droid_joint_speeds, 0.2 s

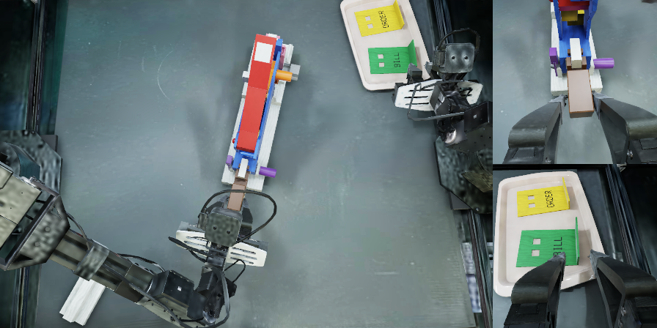R joints -3 -7 77 98 -61 -21, 190 -346 52, 86 0 -51, -1 -100 -1, 22. L joints -33 35 2 57 85 -131, -69 28 69, 84 -25 -48, -28 -96 1, 23. Camera -199 8 874, 24 0 -97, -4 -100 -1

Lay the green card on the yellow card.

[-0.23, 0.09, 0.01, -0.27, 0.08, 0.10, 0.64, 0.00, 0.00, 0.00, 0.00, 0.00, 0.00, 0.40]
